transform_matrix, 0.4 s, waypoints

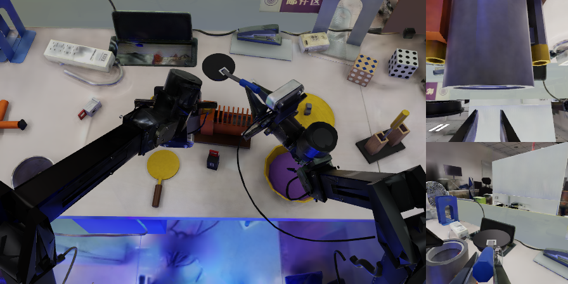R 458 -91 207, 79 60 15, 60 -80 1, 15. L 476 68 169, 78 -2 -62, 5 100 2, 26. Camera -11 8 840, 47 -2 -88, -2 -100 1
right matrix: -0.129 0.603 0.787 0.458 -0.084 -0.798 0.597 -0.091 0.988 0.011 0.154 0.207; gripper: 0.015
left matrix: -0.620 0.046 0.783 0.476 0.042 0.999 -0.025 0.068 -0.783 0.018 -0.622 0.169; gripper: 0.026

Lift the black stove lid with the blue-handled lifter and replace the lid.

right matrix: -0.127 0.600 0.790 0.440 -0.087 -0.800 0.594 -0.062 0.988 0.007 0.154 0.202; gripper: 0.000
left matrix: -0.627 -0.039 0.778 0.465 -0.012 0.999 0.041 0.109 -0.779 0.017 -0.626 0.203; gripper: 0.027
